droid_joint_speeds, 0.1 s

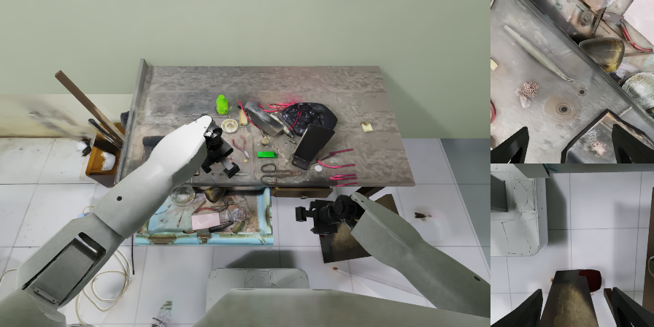R joints 5 -41 38 100 31 -28 57, 330 -173 21, 1 26 -97, 100 -1 1, 59. L joints 21 33 -44 -90 -54 -11 84, 512 165 115, 0 0 -100, -68 73 0, 70. Torso joints -193. Base. Head 0 66. Camera 162 60 879, 41 0 -91, 0 -100 0

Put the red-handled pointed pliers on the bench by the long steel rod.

[0.00, 0.00, 0.00, 0.00, 0.00, 0.00, 0.00, 0.33, 0.00, 0.00, 0.00, 0.00, 0.00, 0.00, 0.00, 0.22, 0.000, 0.000, 0.000, 0.00, 0.00, 0.00]
